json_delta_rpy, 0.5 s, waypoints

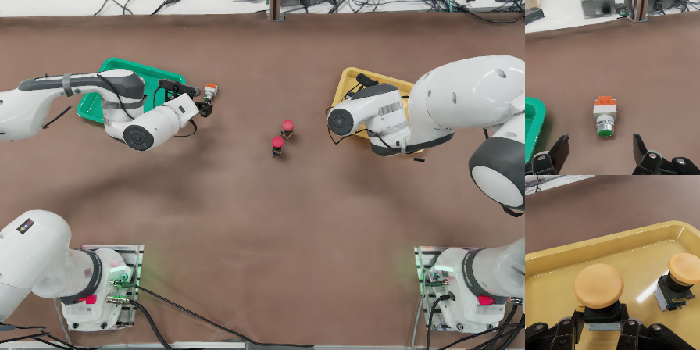R 551 -321 44, 57 -48 -67, -64 -77 0, 37. L 557 259 70, 73 -23 -64, -31 -95 0, 68. Camera -12 32 936, 33 2 -95, 0 -100 -2

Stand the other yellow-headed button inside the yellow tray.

{"right": {"position": {"x": 0.0, "y": 0.0, "z": -20.0}, "rotation": {"roll": 0.1, "pitch": 0.5, "yaw": 0.2}, "grip": 0.00}, "left": {"position": {"x": 34.9, "y": -15.2, "z": -25.0}, "rotation": {"roll": 0.0, "pitch": 0.5, "yaw": 1.4}}}
